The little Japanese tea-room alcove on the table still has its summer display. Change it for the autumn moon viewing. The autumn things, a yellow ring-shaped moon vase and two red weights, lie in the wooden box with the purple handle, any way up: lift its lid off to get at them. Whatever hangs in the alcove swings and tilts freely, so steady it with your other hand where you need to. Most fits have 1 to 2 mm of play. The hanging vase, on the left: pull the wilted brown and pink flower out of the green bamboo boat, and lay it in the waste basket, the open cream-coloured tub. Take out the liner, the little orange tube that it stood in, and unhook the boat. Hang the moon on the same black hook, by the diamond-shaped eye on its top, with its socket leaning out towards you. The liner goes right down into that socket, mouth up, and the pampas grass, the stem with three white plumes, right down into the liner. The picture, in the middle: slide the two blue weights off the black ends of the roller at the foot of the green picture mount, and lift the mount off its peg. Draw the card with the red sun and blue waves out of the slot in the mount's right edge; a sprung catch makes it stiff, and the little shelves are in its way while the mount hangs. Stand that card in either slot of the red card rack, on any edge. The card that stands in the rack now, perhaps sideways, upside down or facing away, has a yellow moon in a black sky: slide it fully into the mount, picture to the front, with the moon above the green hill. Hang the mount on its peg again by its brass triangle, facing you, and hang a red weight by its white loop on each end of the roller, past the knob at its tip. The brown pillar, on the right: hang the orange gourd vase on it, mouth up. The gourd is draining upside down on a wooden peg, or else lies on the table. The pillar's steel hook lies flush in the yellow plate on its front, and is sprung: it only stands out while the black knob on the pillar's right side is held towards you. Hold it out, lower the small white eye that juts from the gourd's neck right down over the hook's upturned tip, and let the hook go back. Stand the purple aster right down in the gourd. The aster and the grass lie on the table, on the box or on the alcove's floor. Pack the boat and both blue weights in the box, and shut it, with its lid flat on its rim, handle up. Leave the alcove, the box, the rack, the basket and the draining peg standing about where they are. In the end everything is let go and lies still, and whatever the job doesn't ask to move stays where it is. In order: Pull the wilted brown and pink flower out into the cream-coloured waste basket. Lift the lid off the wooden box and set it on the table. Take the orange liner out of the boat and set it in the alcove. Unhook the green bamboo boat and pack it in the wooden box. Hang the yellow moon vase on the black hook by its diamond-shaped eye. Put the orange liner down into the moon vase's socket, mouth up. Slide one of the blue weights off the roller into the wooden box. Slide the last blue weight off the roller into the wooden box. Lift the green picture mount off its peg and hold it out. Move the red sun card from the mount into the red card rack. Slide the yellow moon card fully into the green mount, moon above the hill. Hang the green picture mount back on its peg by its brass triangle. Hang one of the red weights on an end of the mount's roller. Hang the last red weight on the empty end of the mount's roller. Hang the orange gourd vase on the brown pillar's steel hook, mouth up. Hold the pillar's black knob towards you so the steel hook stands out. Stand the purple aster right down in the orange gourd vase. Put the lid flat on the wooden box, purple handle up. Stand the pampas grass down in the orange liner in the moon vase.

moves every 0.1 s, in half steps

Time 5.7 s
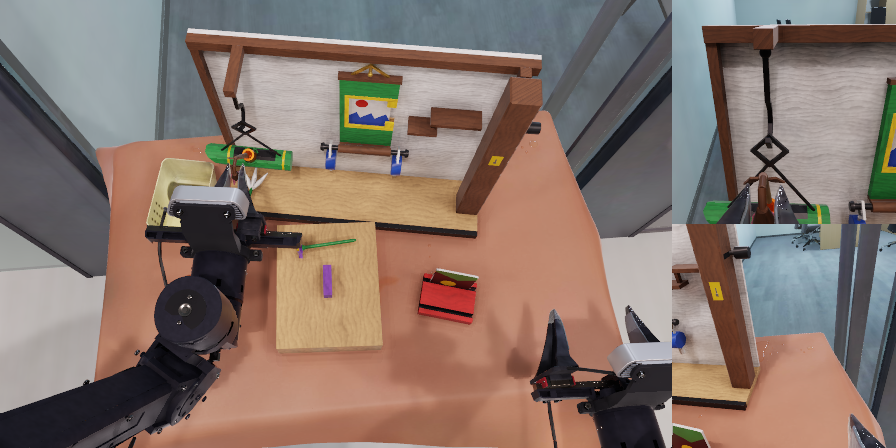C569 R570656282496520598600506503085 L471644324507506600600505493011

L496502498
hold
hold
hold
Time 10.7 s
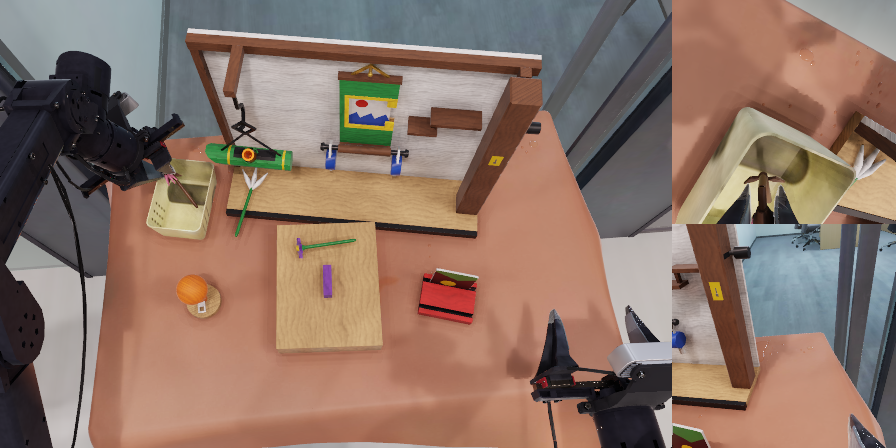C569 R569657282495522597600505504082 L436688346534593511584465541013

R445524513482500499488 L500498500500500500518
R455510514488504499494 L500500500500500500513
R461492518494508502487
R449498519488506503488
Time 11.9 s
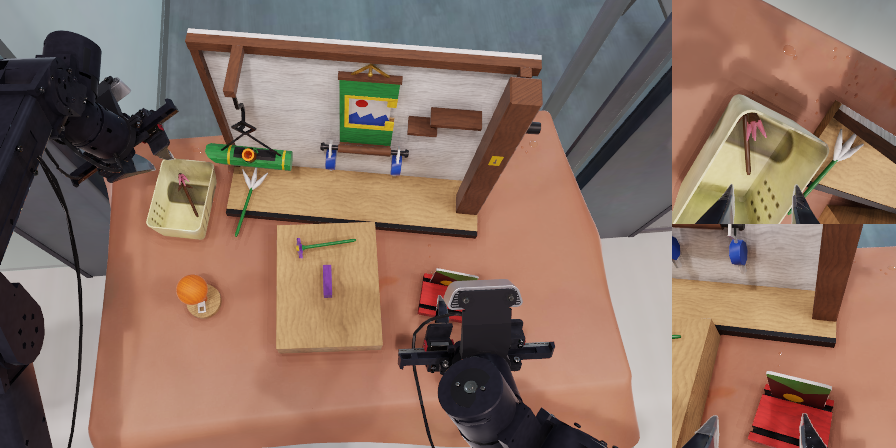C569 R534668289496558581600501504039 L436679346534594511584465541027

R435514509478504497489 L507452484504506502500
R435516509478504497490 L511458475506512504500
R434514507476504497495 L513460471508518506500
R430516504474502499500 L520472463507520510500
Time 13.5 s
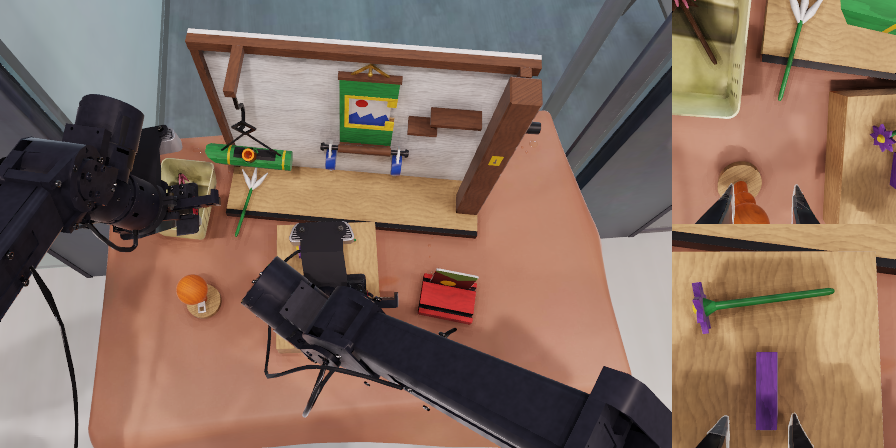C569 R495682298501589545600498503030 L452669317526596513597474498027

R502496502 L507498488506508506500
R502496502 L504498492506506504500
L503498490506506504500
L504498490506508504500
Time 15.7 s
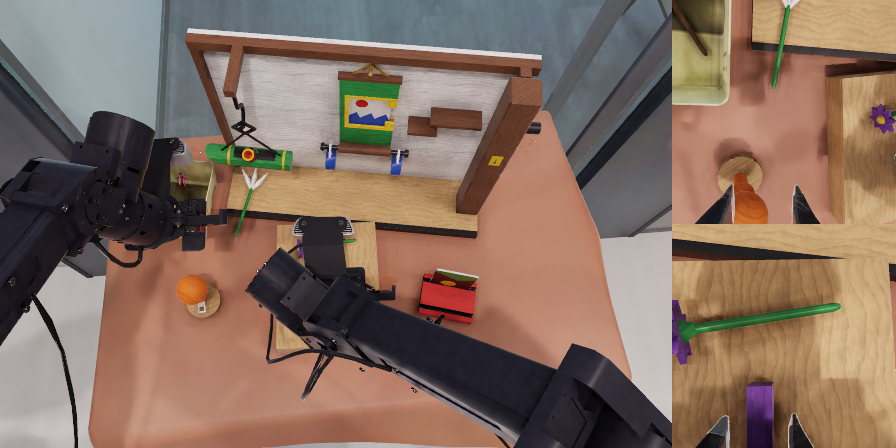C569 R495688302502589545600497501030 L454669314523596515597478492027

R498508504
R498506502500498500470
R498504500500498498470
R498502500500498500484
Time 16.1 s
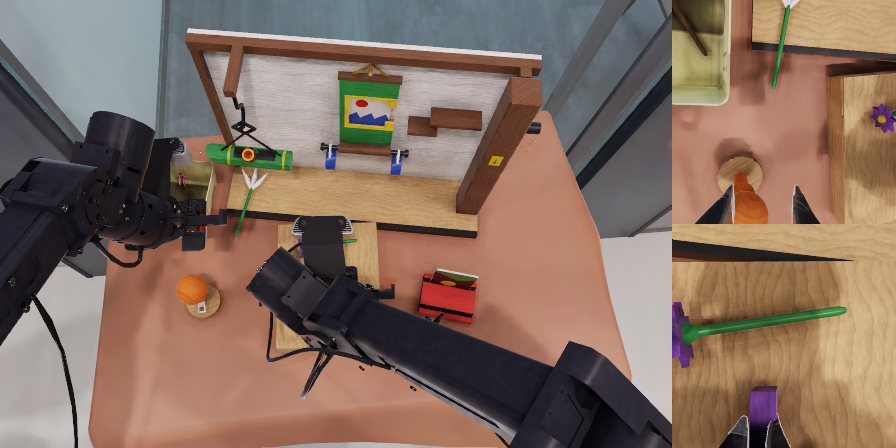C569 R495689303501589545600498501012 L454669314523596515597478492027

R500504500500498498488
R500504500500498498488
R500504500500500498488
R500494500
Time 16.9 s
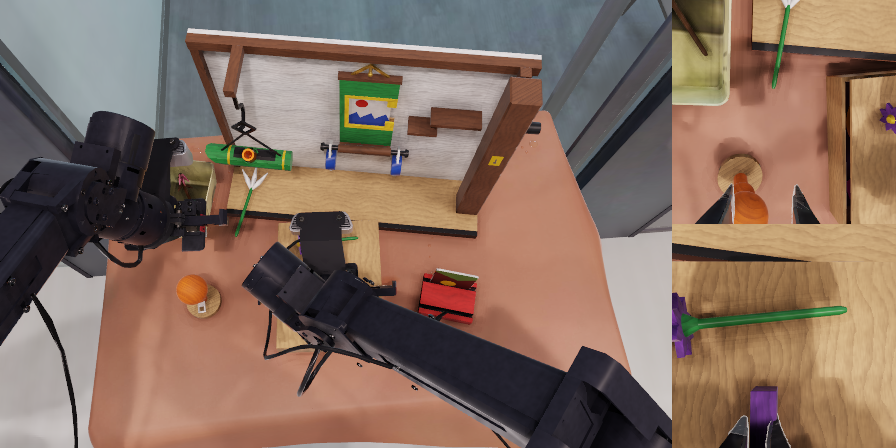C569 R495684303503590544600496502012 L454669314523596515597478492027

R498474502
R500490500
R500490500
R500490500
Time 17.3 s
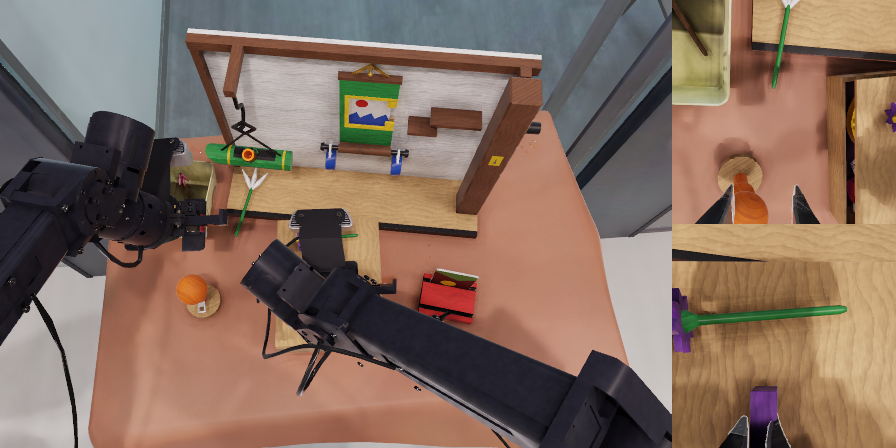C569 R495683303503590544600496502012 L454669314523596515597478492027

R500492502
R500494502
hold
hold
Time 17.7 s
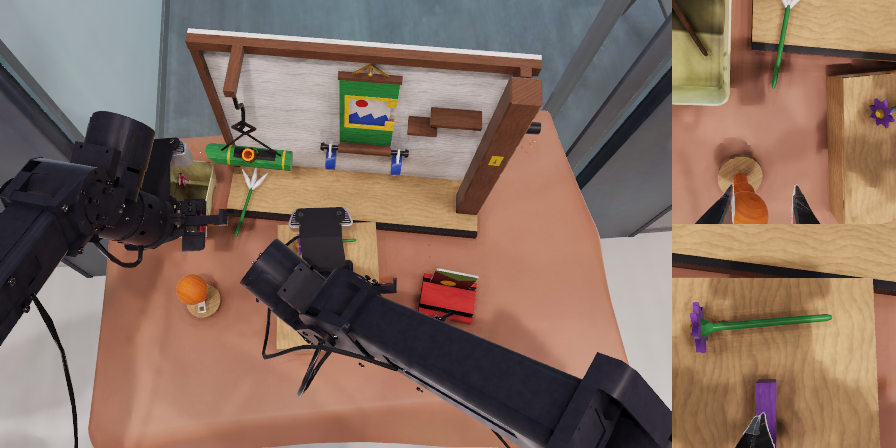C569 R495682303503589545600496502000 L454669314523596515597478492027

hold
R500500500500500502529
R500500500502500502529
R500500500500500500520
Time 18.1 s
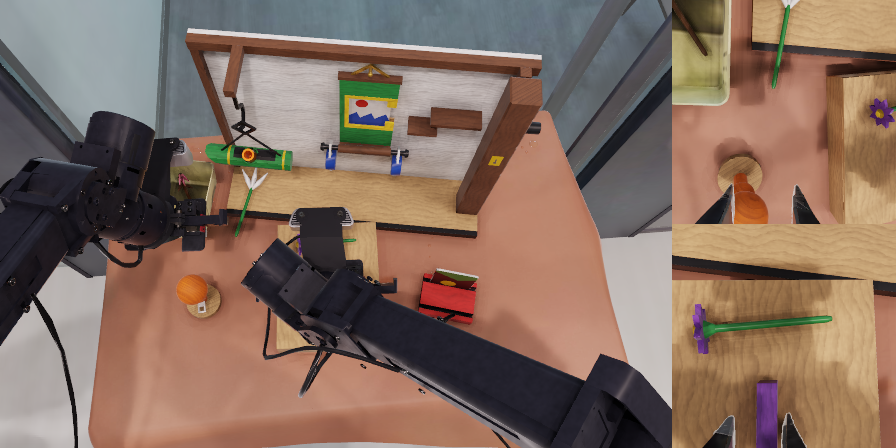C569 R495681303502589546600497502026 L454669314523596515597478492027

R500502500500500500505
hold
hold
hold
R500516500
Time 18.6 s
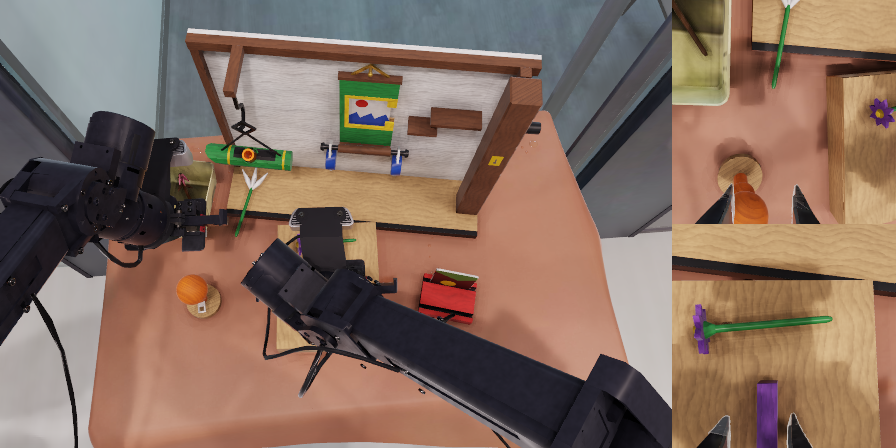C569 R495681303502589546600497502029 L454669314523596515597478492027

R500530500
R502534500
R502532502
R500524502
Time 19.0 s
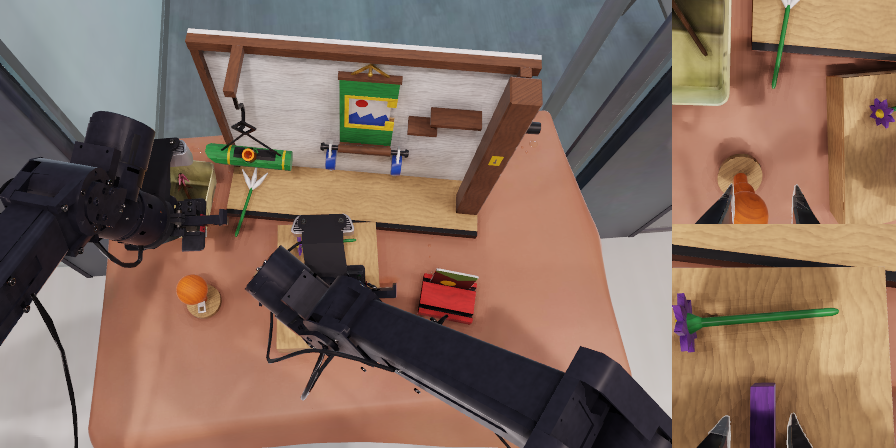C569 R495686303502589546600497502029 L454669314523596515597478492027

R500520502
R500514502
R500510502
R502506500498500500471
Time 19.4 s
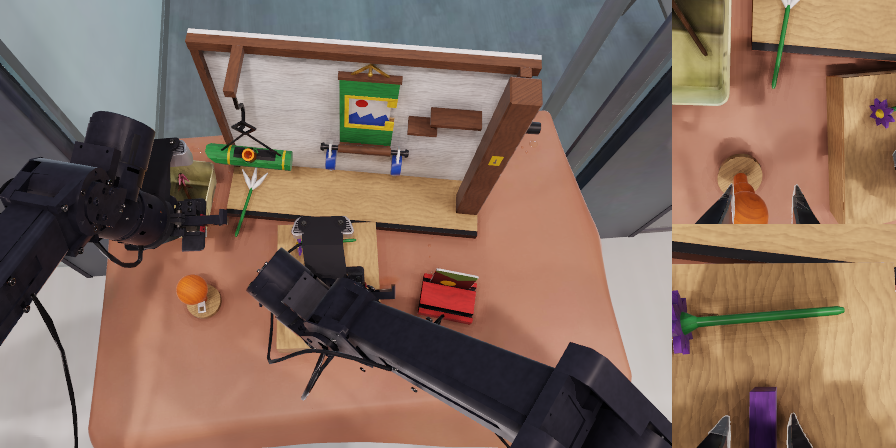C569 R495688303501589546600498502022 L454669314523596515597478492027

R502506500498500500471
R502506500498500500485
R502506498498500500489
R502506498498500500489
R500504498498500500489
R500496498
R500488498
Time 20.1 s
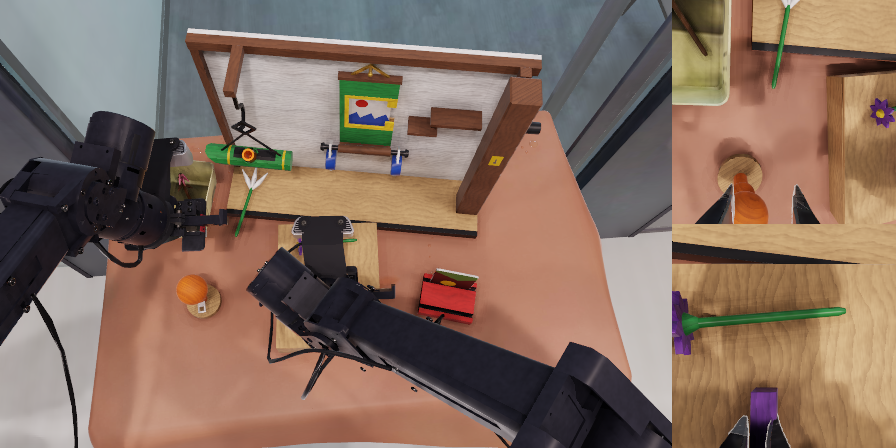C569 R495688303501589546600498502012 L454669314523596515597478492027

R502468496
R502448498
R502454500
R498470504
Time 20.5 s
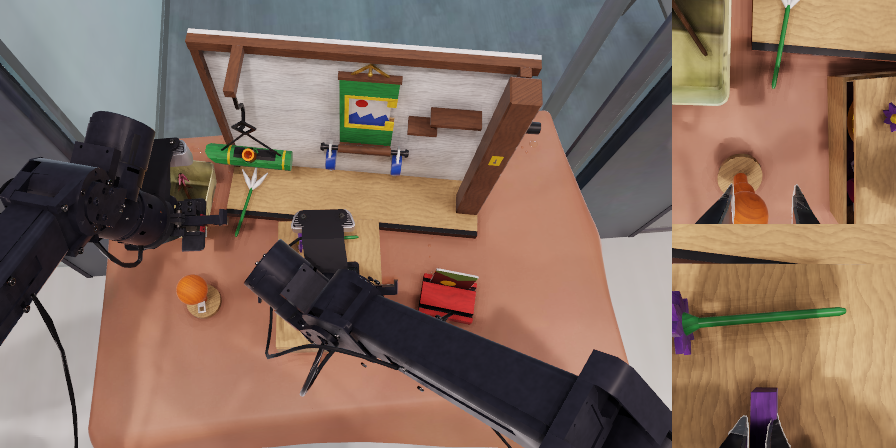C569 R496684303502590544600497502012 L454669314523596515597478492027

R500486502
R498486502
R498486504
R498486504
R496488504
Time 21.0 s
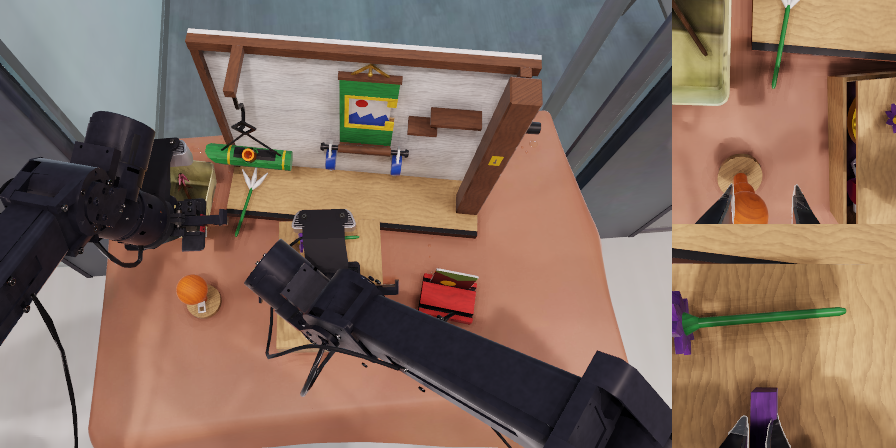C569 R496683302502590544600497502012 L454669314523596515597478492027

R498490504
R500494502
hold
hold
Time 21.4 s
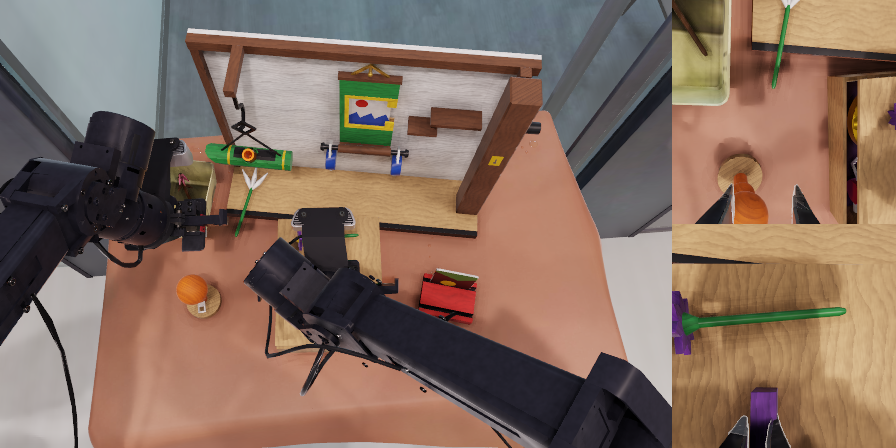C569 R496682303501589545600498502012 L454669314523596515597478492027

hold
R526486497
R552474495
R550476497
R554488495
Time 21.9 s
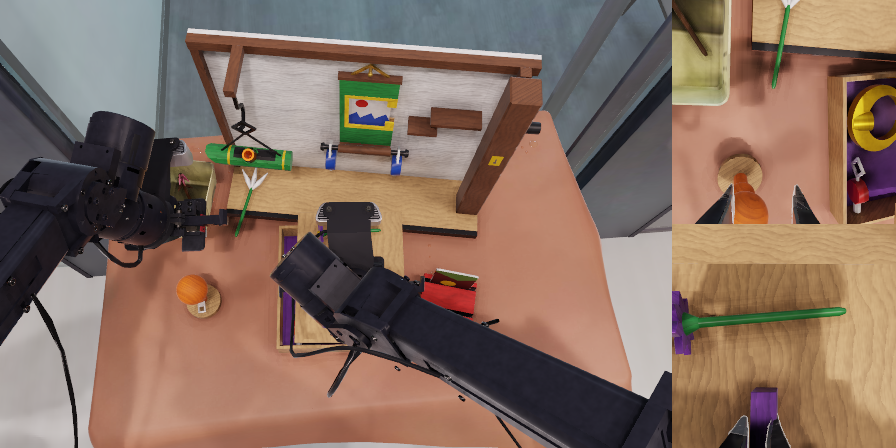C569 R504677302502589546600498500012 L454669314523596515597478492027

R563496489
R569494489
R540496496
R540500494
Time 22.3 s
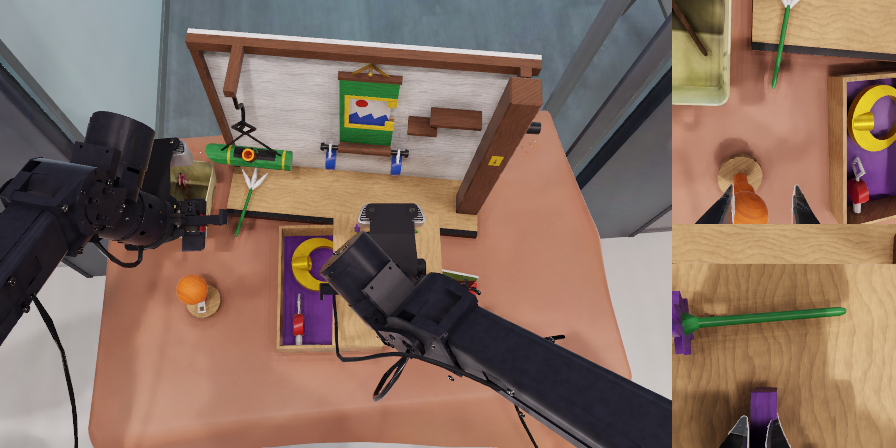C569 R516675301503589546600497500012 L454669314523596515597478492027

R553500489496494500490
R573496492
R542500494
R540502492
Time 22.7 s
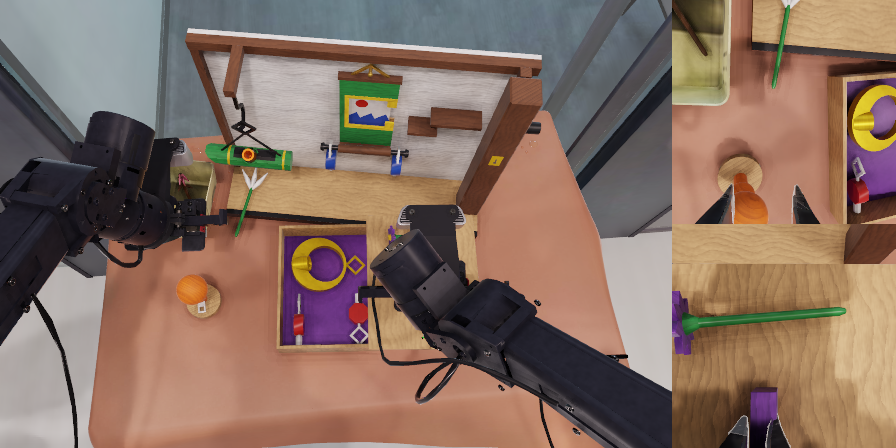C569 R527673300503589545600496500012 L454669314523596515597478492027

R553502489
R571498492
R540500496
R538500494
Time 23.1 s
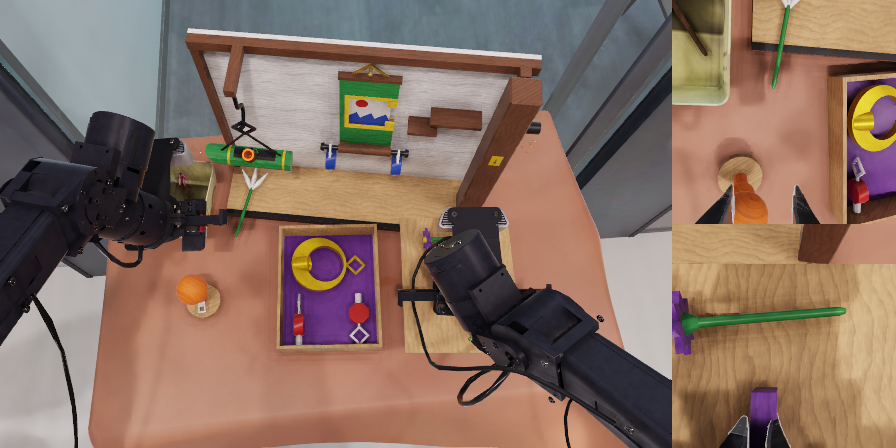C569 R538672299504589545600496500012 L454669314523596515597478492027

R551500491498494502490
R569498489
R540502492
R540504492496494502490
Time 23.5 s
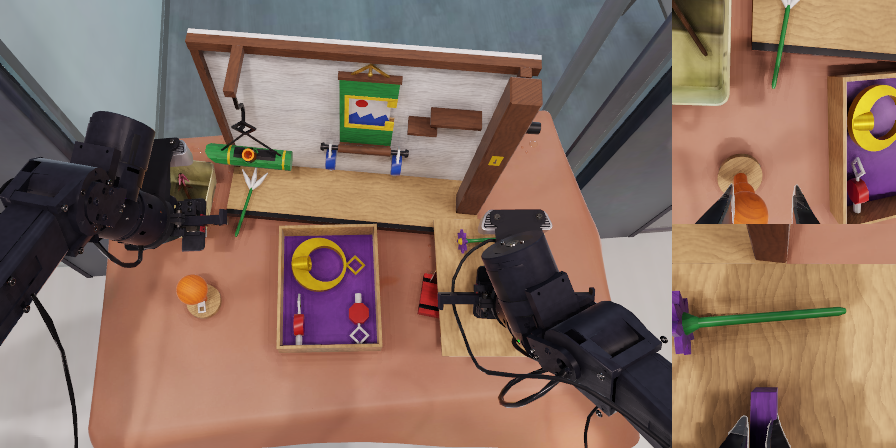C569 R549670297504589546600496499012 L454669314523596515597478492027

R553504491496494502490
R569502489
R538504492496494502490
R537512490496494502490
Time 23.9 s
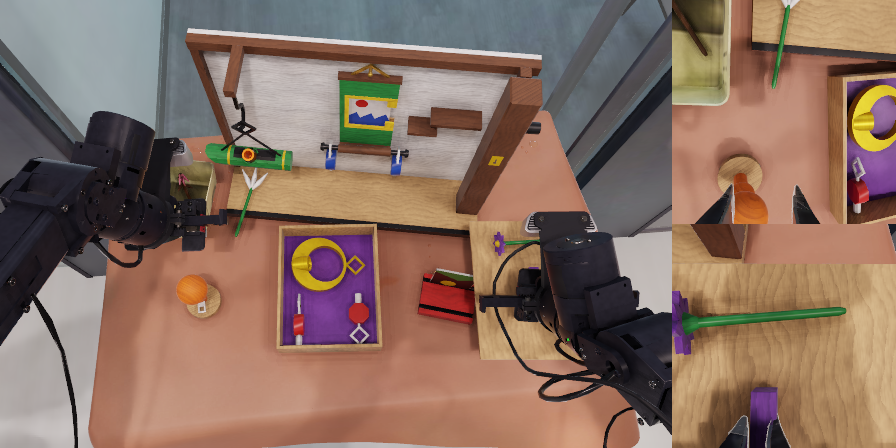C569 R561670296505589545600495499012 L454669314523596515597478492027

R551518491496494504490
R569518491
R536512498500492502490
R510536501500492502490
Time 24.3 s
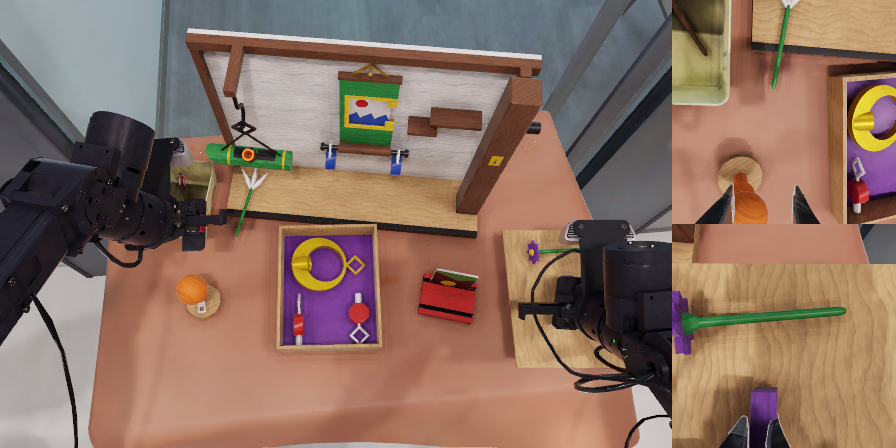C569 R572672294505590543600495498012 L454669314523596515597478492027

R502564502500492504490
R506574500500494504490
R500566506502496504490
R494554510504496506490
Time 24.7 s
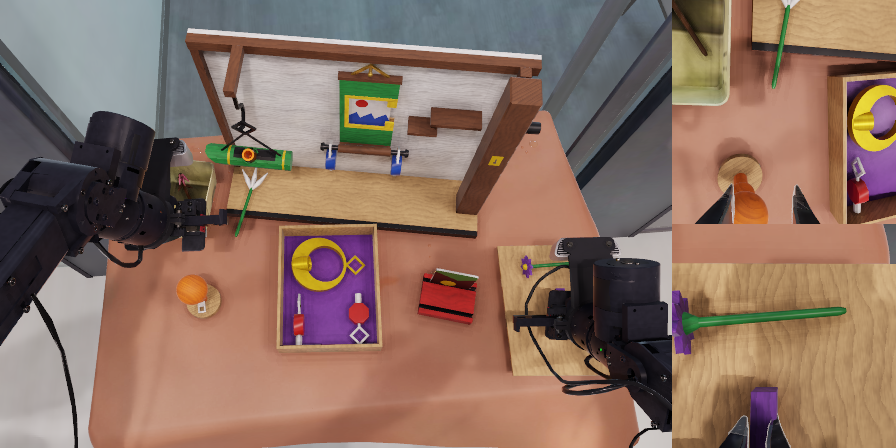C569 R574685293505590542600495500012 L454669314523596515597478492027

R492546510504496506490
R492534508502496504490
R492528506502496504490
R492526504502496504490
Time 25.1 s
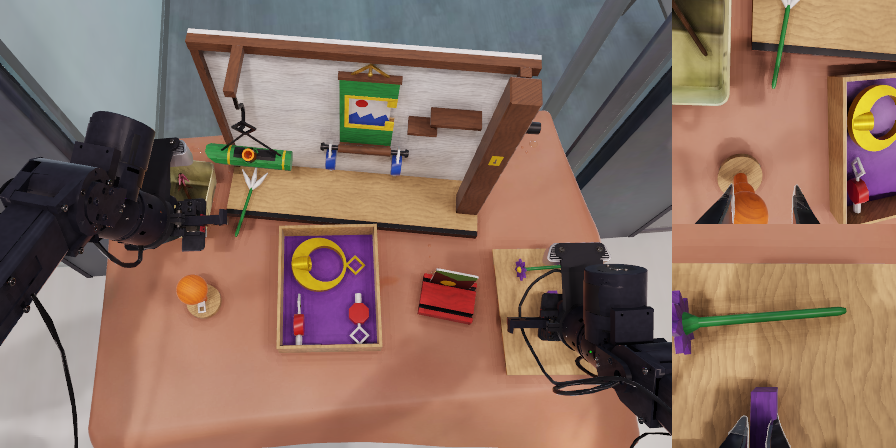C569 R574691294504590543600495500012 L454669314523596515597478492027

R490524501500496504490
R490520501
R492520500
R492520500
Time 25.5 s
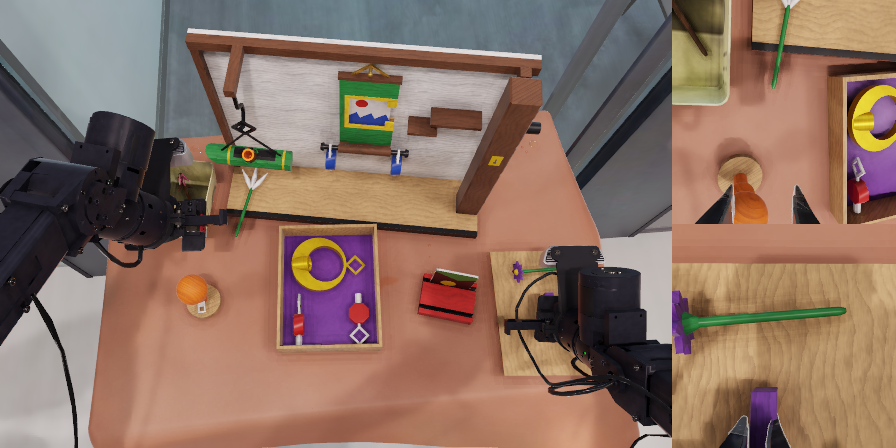C569 R574694294504590543600495500012 L454669314523596515597478492027

R492518500
R492516500
R492514500
R492510500
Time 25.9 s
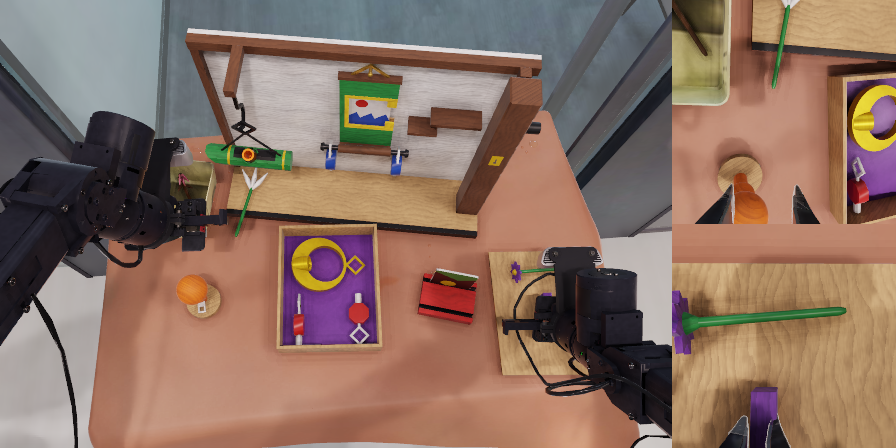C569 R574696295504590544600495500012 L454669314523596515597478492027

R492510496
R492508496
R492508496
R494508494
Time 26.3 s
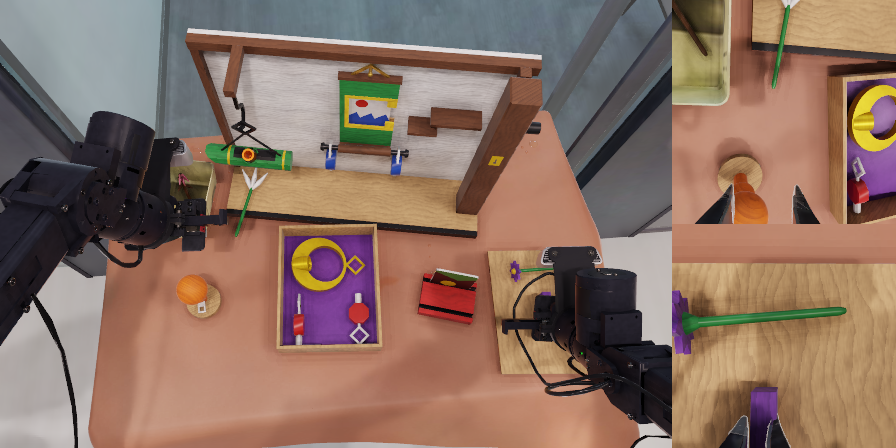C569 R574696295504590544600496501012 L454669314523596515597478492027

R494506494
R496506494
R496506494
R496504494
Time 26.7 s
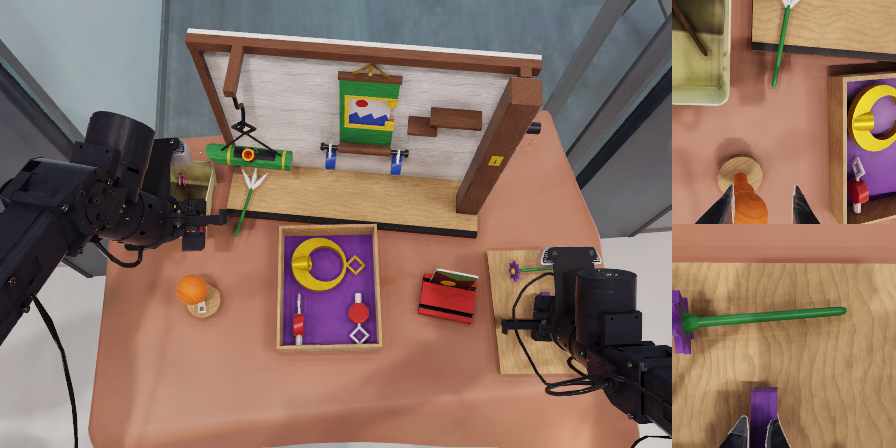C569 R573696295503590544600496501012 L454669314523596515597478492027

R498504494
R498504494
R500504496
R500502496
R500502496
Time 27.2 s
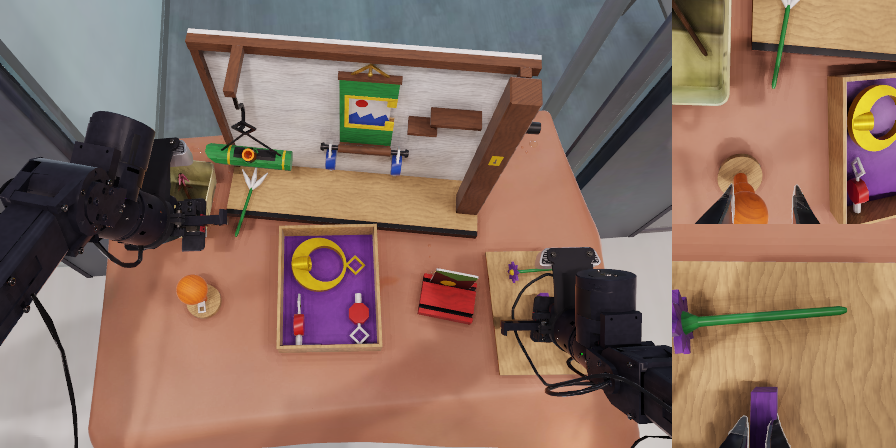C569 R573697295502590544600497501012 L454669314523596515597478492027

R500502496
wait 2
R502502498502500498518 L510492508516500503500
R500502498502498496518 L519486515530498504500
R502500502504500498513 L527480525540498504500
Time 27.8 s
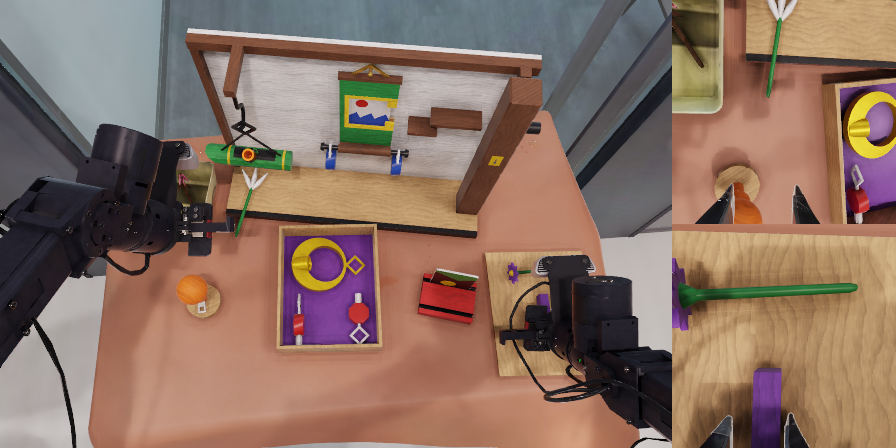C569 R573698292502591541600496504027 L455668314522595522597480489027

R503490518508502500500 L526478531542496504500
R502476506508502500500 L524478533542494504500
R502462494 L524478533542494504500
R501458482 L522478533544494504500
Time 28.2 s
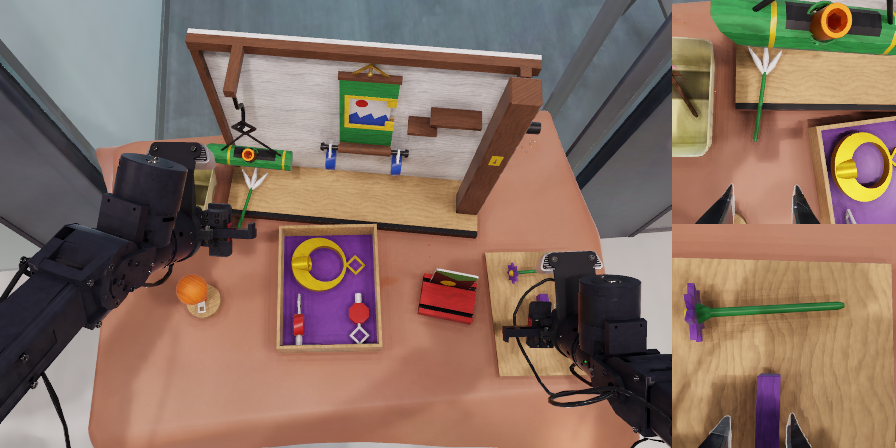C569 R573693292502589545600496503028 L461665318519586548598487485027

R501464474 L522476533544494504500
R489454473503508510500 L522474535544494504500
R475442475511514523500 L522474535542494504500
R479462485509512520500 L513480527530496502500
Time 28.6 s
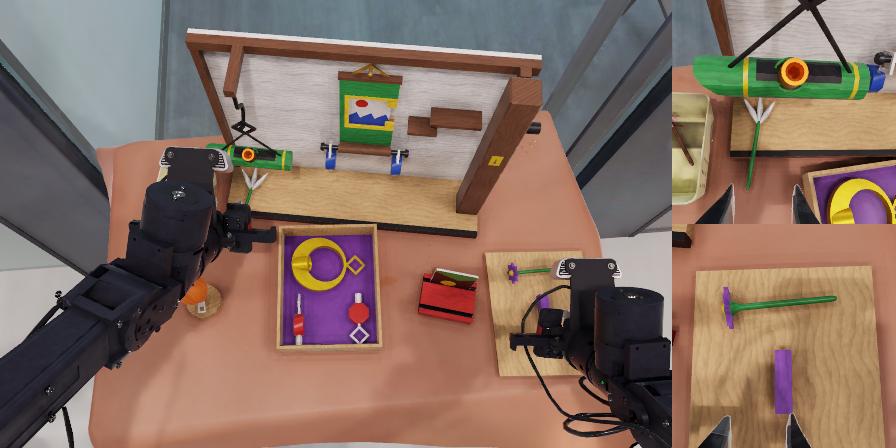C569 R571683288498587550600503499028 L466662322515572567599494484027

R469468486507514522500 L513480527530496502500
R455460488509516526500 L515480529534496504500
R464464494509514520500 L515484523528498503500
R462466498511516523500 L511486527528498503500
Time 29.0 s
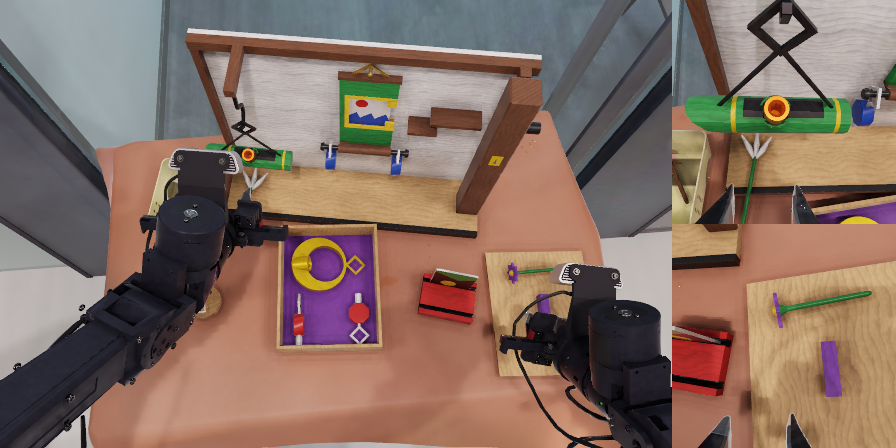C569 R564678286490584554599516493028 L468660325514562578599498484027

R452458500515520525500 L512488531534496504500
R462464502511516521500 L511488525528496503500
R464466502511518523500 L509486526530496504500
R452458504515520527500 L506488532534496504500
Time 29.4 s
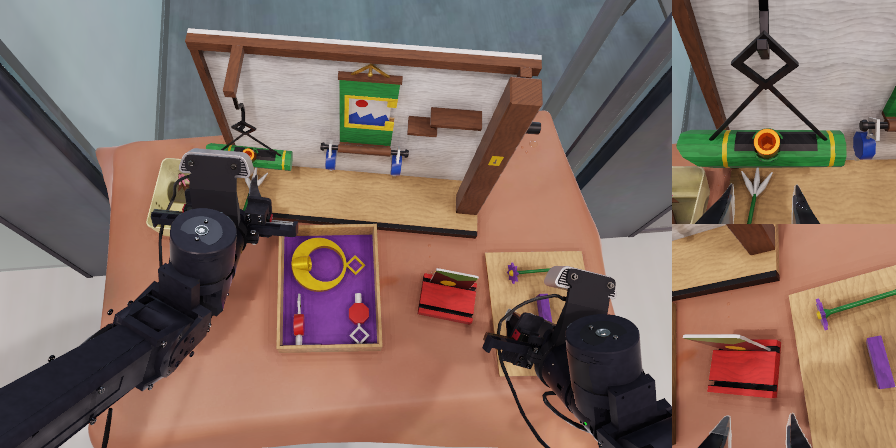C569 R556672285484578560595529487028 L470659329511548587599503486027

R460462506513518521500 L505494526528498503500
R461458510515520523500 L501488514516498501500
R451452510519522527500 L500488508508498498500
R459458510517518523500 L500496504
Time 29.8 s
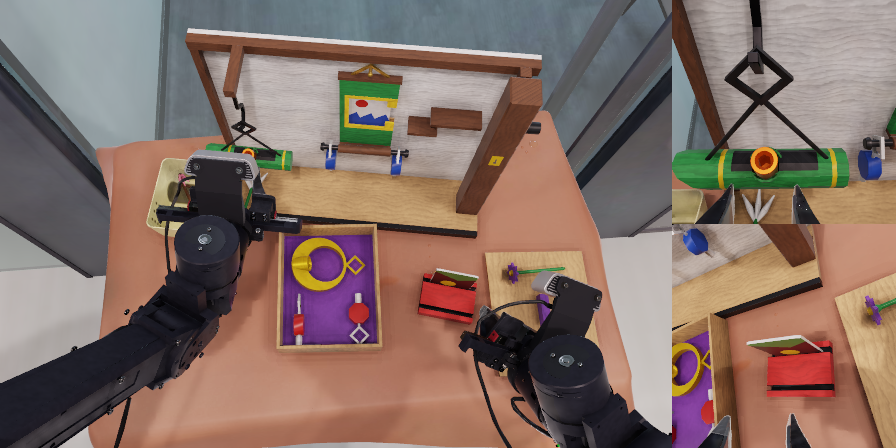C569 R545665285479570568587545481028 L471659332510539592599506486027

R465458510515518523500 L500496504
R463458510515518523500 L500496502
R461458510515518523500 L500498502
R477468511511514517500
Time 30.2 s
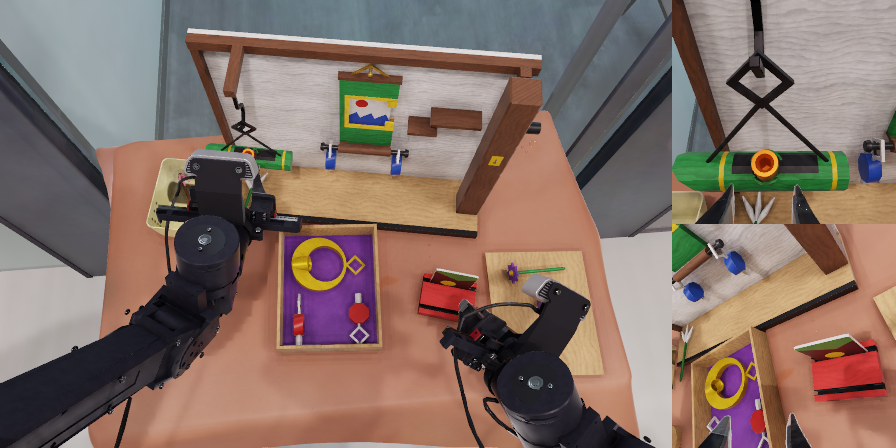C569 R539660285477564574581555478028 L471659332510538592599505487027

R484472509509512514500
R482474507509512512500
R480474507511510513500
R486476507509510512500
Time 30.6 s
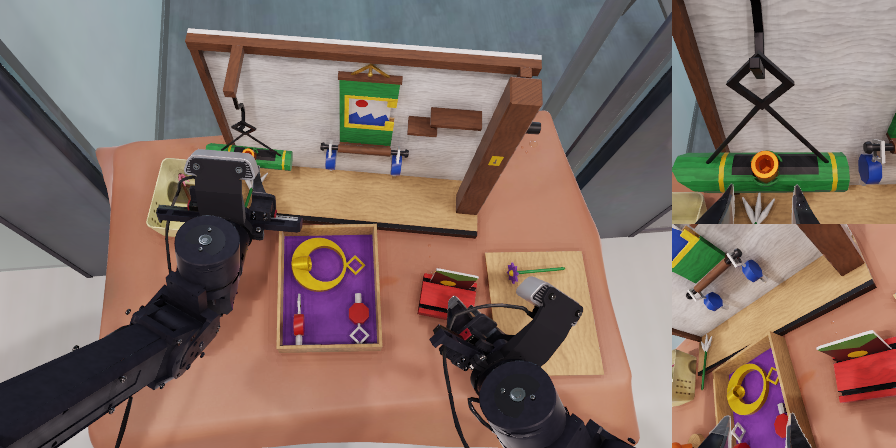C569 R535657285477559577576561476028 L471659332510538592599505487027

R488476507509510510500
R490478507507508510500
R490478507507508510500
R488480507508508508500
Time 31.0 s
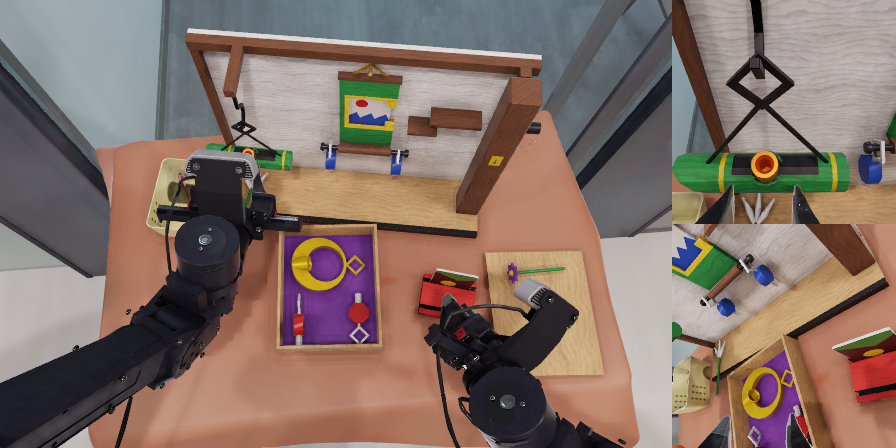C569 R533655285477556579572565476028 L471659332510538592599505487027

R492482508508506506500
R498484506506506506500
R500486506504504504500
R500488506504504504500
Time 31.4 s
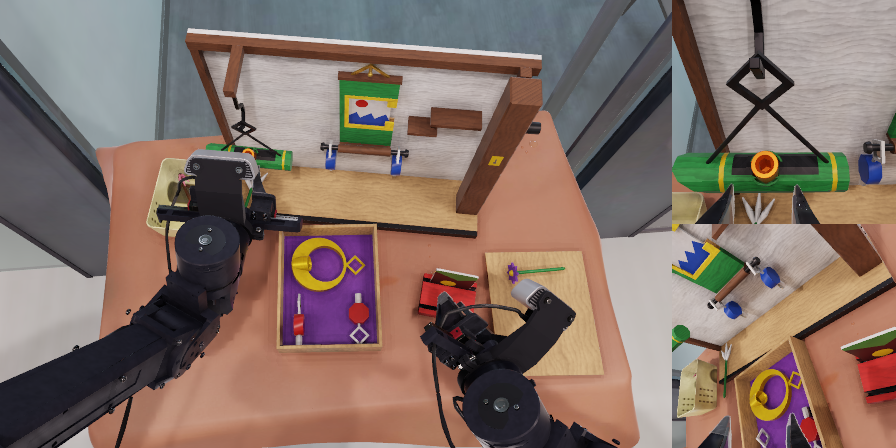C569 R532654285476555580571566476028 L471659332510538592599505487027

R502490504
R502492504
R502494504
R500496502
